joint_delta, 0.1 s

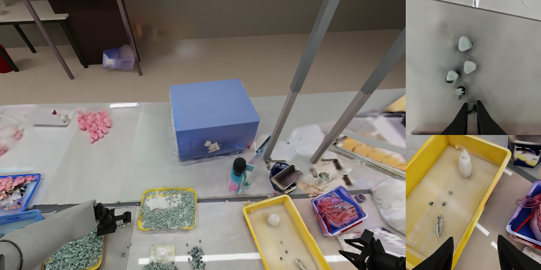R joints 45 -46 -11 101 -17 -7 36, 306 -424 201, 51 47 -72, 68 -73 0, 45. L joints 35 53 -87 -58 8 12 36, 431 489 16, 0 -1 -100, -98 -21 0, 10. Torso joints -30. Base. Camera 160 62 995, 64 1 -76, -1 -100 -2

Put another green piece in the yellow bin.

R500500500500500500500501 L506534499434500542506496 B500500500
